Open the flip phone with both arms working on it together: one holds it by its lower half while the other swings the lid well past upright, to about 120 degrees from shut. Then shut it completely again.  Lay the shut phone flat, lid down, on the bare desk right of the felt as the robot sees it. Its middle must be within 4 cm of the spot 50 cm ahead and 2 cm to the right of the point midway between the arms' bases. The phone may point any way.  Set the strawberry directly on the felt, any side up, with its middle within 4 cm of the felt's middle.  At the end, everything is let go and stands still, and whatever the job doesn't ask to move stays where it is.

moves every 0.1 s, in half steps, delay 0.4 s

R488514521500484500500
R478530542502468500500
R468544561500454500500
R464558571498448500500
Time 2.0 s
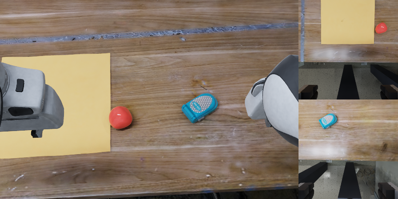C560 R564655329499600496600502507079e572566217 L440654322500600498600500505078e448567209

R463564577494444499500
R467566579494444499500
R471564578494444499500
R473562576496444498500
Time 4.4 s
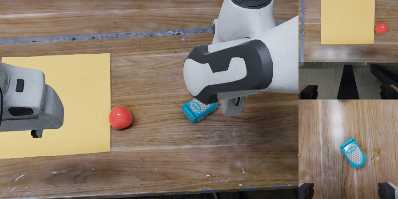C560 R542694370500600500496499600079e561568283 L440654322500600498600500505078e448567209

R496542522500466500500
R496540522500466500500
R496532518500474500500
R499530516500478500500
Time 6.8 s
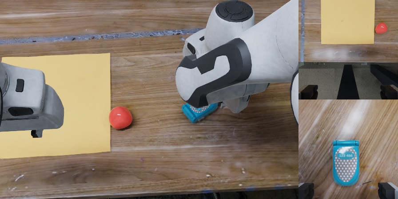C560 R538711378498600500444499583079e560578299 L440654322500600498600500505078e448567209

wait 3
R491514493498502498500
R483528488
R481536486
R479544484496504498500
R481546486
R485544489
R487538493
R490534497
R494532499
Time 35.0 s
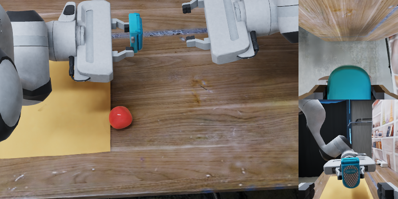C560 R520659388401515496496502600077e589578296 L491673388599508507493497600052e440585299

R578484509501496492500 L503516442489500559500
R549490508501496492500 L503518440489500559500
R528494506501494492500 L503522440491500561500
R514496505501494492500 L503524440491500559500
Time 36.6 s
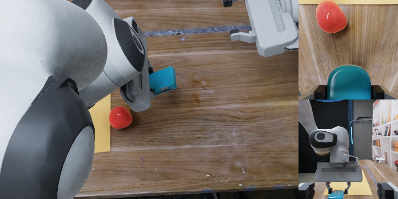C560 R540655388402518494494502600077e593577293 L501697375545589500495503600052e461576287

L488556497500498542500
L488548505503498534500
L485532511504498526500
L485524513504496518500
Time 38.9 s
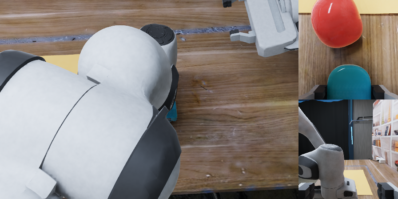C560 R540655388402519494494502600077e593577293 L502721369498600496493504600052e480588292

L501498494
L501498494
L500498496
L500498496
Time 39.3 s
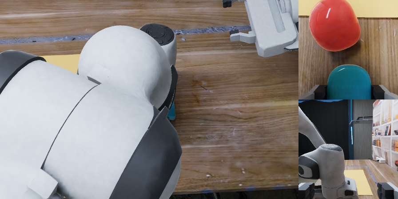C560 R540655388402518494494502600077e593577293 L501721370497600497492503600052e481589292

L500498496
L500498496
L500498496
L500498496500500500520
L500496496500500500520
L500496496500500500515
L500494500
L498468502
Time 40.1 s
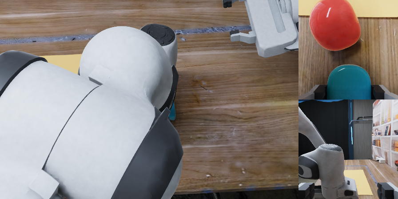C560 R540656388402518494494502600077e593577293 L501721370496600497493503600054e481589291

L498442502
L478428494500500498507
L457420482501500494507
L436436472501500494505
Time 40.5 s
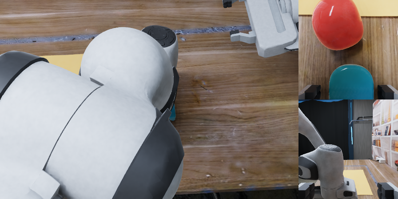C560 R540656388402518494494502600077e593577293 L501722369496600497493503600071e481588291

L427452465499502494500
L429468468499504494500
L450480477499506494500
L459486484500506496500
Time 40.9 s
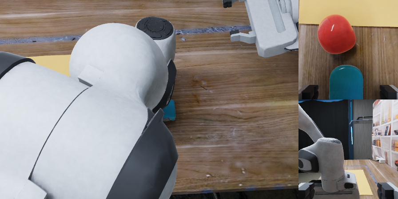C560 R540656388402518494494502600077e593577293 L499714370496600499492500600077e479584288

L469490487500506496500
L471490489500506496500
L473490492500506496500
L472488494500506496500
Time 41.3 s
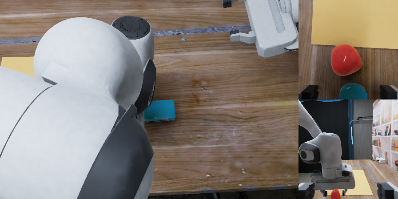C560 R540656388402518494494502600077e593577293 L489710366498600499490501600077e473579285

L474486494500506496500
L474486494501506494500
L476486494501506494500
L480486496501506494500
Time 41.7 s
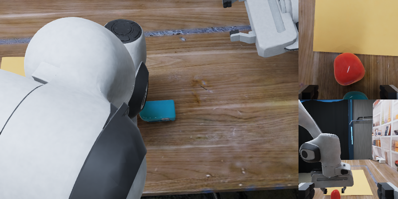C560 R540655388402518494494502600077e593577293 L486711365498600499490500600077e472578285

L486488497501506494500
L494488497500506496500
L498488498500506496500
L498488500498506496500
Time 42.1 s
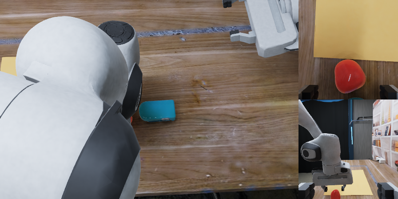C560 R540655388402518494494502600077e593577293 L483711364498600500491500600077e470577284

L498488500498506496500
L498490500
L498492498
L500496496
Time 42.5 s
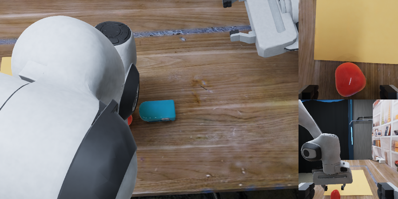C560 R540655388402518494494502600077e593577293 L482710364498600500491500600077e470577284

L504500496
L504502496
L504502498
L504502500
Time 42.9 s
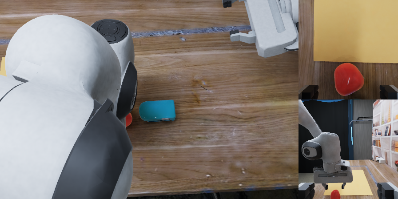C560 R540655388402518494494502600077e593577293 L481709365499600500493499600077e469576284

hold
hold
hold
hold
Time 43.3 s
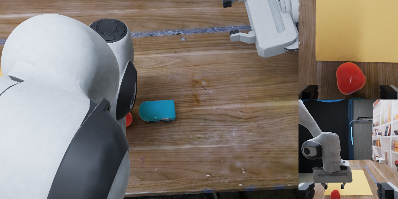C560 R540655388402518494494502600077e593577293 L481709364499600499494501600077e468576283

L500522502
L500544504
L500562504
L497578506
L497578510
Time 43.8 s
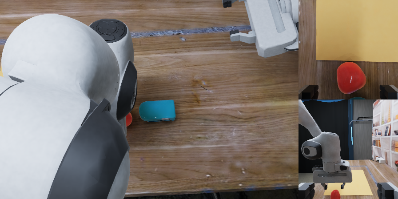C560 R540655388402518494494502600077e593577293 L482709364500600499493501600077e468576284

L497572514
L499556516
L502542520
L502530522
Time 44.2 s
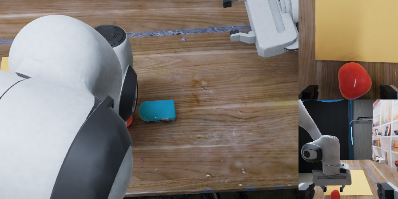C560 R540655388402518494494502600077e593577293 L482714362501600498493502600077e469578286

L502522522
L502520522
L502520522
L502520520504500502495
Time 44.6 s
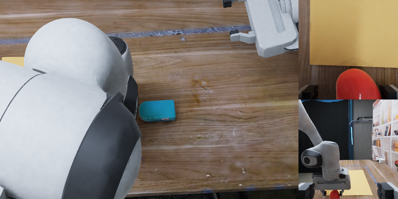C560 R540655388402518494494502600077e593577293 L481720361500600497493503600077e471581289

L502520518504500502495
L501516512502500500493
L501510508502500500493
L500502504500500500493
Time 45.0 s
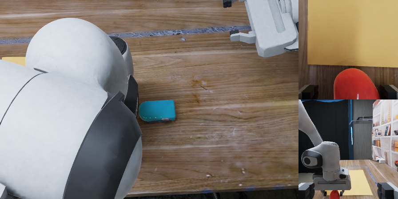C560 R540655388402518494494502600077e593577293 L481720362500600498493502600076e471582290

L500496500500500500493
L498494498500500500493
L498494496500500500495
L498494496500500500493
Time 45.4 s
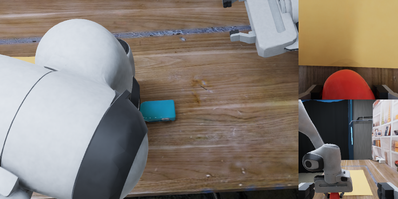C560 R540655388402518494494502600077e593577293 L482723364500600499493501600059e472584292

L498494496500500500495
L498494496500500500495
L498478496500500500506
L498462496
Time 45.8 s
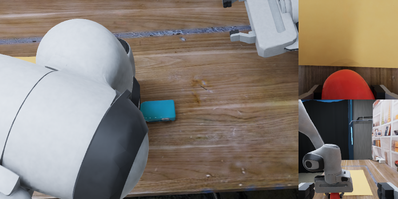C560 R540655388402518494494502600077e593577293 L482723364500600500493500600053e472584292

L494436497
L488414497
L489424493
L491444485
L494468479
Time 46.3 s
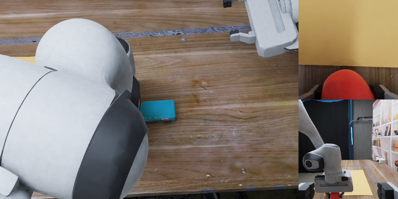C560 R540655388402518494494502600077e593577293 L482722365500600500493500600052e472583291

L494486475
L494494475
L496494478
L497490484
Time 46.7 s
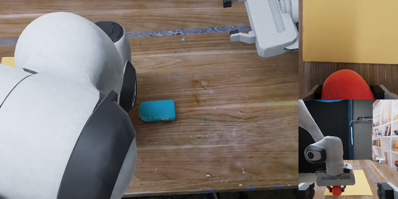C560 R540655388402518494494502600077e593577293 L481713367502600501493499600052e469579288

L499488488
L501490494
L500492498
hold
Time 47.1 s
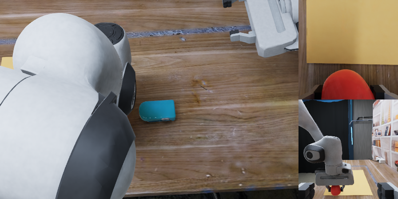C560 R540655388402518494494502600077e593577293 L480713365500600500494500600052e469579287

hold
L500504502
L500504502
L500504502
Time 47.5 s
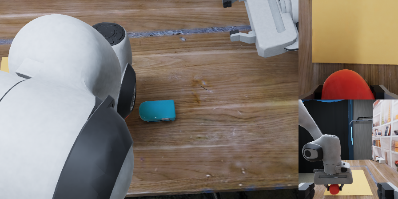C560 R540655388402518494494502600077e593577293 L481711364500600500493500600052e469577285

L500504502
L500504502
L500504502
L500504502
L500504502
L473496512
L444488519
L430482524
L413480528
L411478532
L419478531
L419480533500506496500
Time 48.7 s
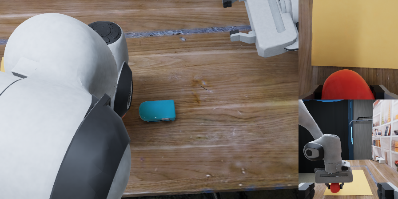C560 R540655388402518494494502600077e593577293 L477711365499600500492500600052e468577285

L419484535500506496500
L425488533500506496500
L421496535500506496500
L418504539
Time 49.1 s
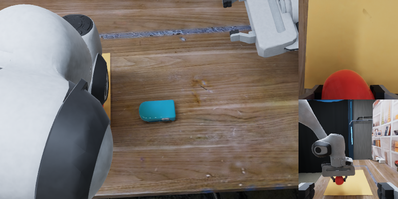C560 R540655388402518494494502600077e593577293 L463710368498600500490500600052e463577287

L424510537
L434530538
L449544536
L461554535
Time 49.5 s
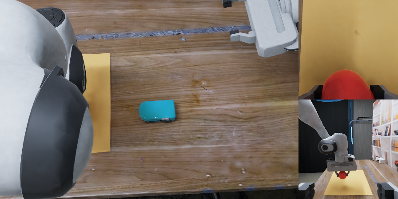C560 R540655388402518494494502600077e593577293 L451708371499600500491500600052e459577289

L473554534
L481546534
L491542531
L497536530
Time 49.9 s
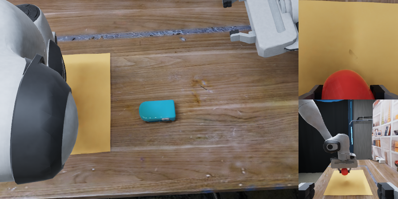C560 R540655388402518494494502600077e593577293 L441709373498600500491500600052e456578291

L502534526504502496500
L504534524504502496500
L504534524504502496500
L504534524505502494500
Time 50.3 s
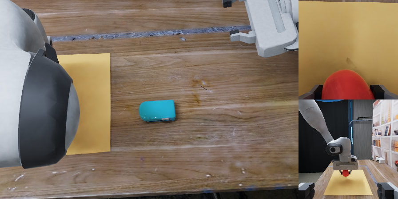C560 R540655388402518494494502600077e593577293 L436715375498600498492502600052e455582296

L502530524505502494500
L500524522505504494500
L500520522504504496500
L500516522504504496500
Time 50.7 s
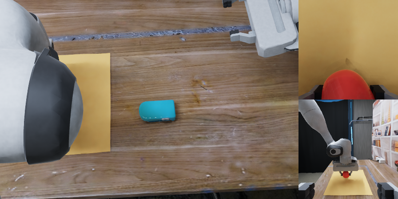C560 R540655388402518494494502600077e593577293 L437718375498600498492502600052e455584298

L502514522505502494500
L502514522505502494500
L502514522505502494500
L500514520504504496500
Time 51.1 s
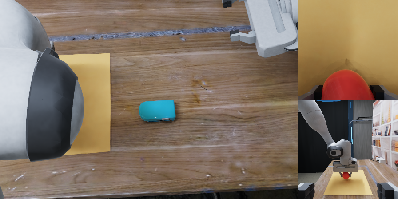C560 R540655388402518494494502600077e593577293 L437720375498600497492502600052e455585299

L499512514
L499506508
hold
L502496500
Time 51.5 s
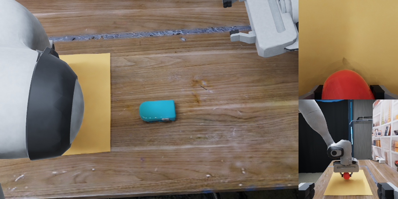C560 R540655388402518494494502600077e593577293 L437720376499600499492501600052e455586299

L502494498
L502494496
L500494496
L500494496
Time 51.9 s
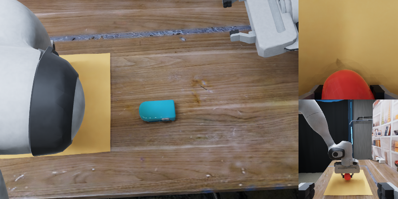C560 R540655388402518494494502600077e593577293 L437722378500600500493500600052e455587301

L500494496
L500494496
L500494496
L500494496
L500494496500498500518
L500494496500498500518
L500492496500500500512
L501494494
L501472494
L501452492
L499414492498500500510
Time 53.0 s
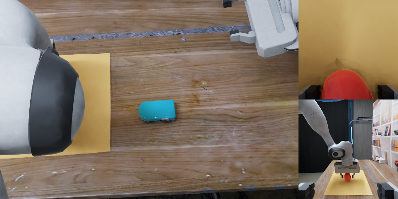C560 R540655388402518494494502600077e593577293 L437722378500600500493500600071e455587301

L499384490498500502510
L499374488496500502506
L501378484
L502418482496498504500
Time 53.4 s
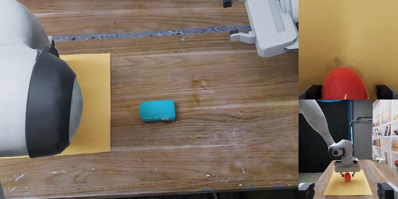C560 R540655388402518494494502600077e593577293 L437718379501600501493499600070e454585299

L500458482495498506500
L497492484495496508500
L495508488495496508500
L495512491495498508500
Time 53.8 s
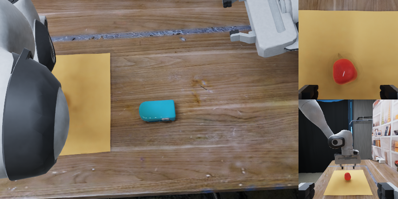C560 R540655388402518494494502600077e593577293 L437701380503600501494499600077e453577290

L494508495497498508500
L496506500497498508500
L496504502497498506500
L498504504
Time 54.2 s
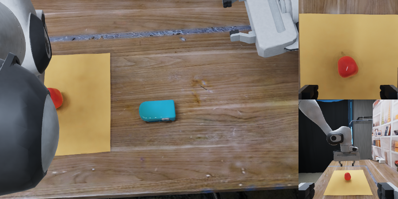C560 R540655388402518494494502600077e593577293 L438697378504600501494499600077e452574286

L498506504
L498506504
L498506504
L498504504
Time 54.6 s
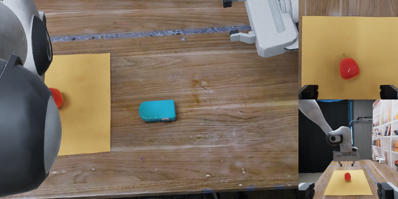C560 R540655388402518494494502600077e593577293 L437697377500600500493500600077e453574286

L499502506
L499500506
L499498506
L499498506
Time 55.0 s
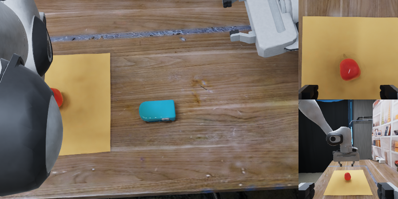C560 R540655388402518494494502600077e593577293 L437698377500600499493501600077e453574286

L499498506
hold
hold
hold
hold
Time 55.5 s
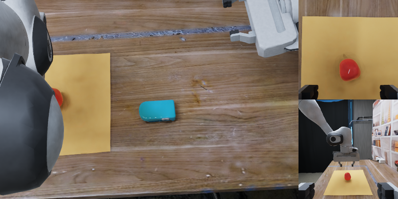C560 R540655388402518494494502600077e593577293 L437698377500600499493501600077e453574287

hold
hold
hold
hold
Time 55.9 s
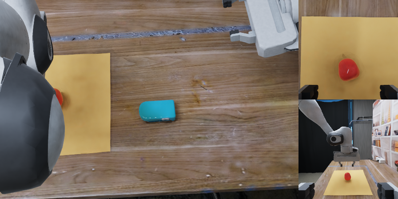C560 R540655388402518494494502600077e593577293 L437698378500600499493501600077e453575287

hold
hold
hold
hold
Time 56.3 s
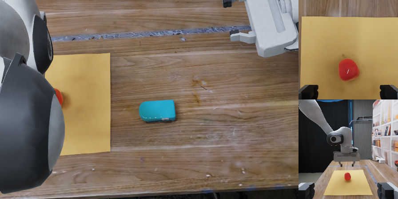C560 R540655388402518494494502600077e593577293 L437698378500600499493501600077e453575287

hold
hold
hold
hold
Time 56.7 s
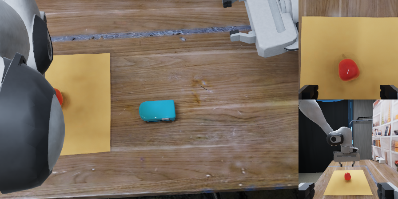C560 R540655388402518494494502600077e593577293 L437698378500600499493501600077e453575287

hold
hold
hold
hold
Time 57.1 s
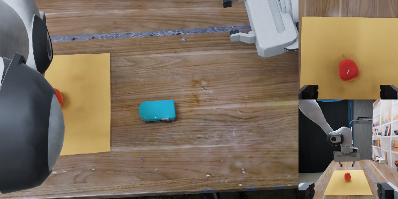C560 R540655388402518494494502600077e593577293 L437698378500600499493501600077e453575287

done
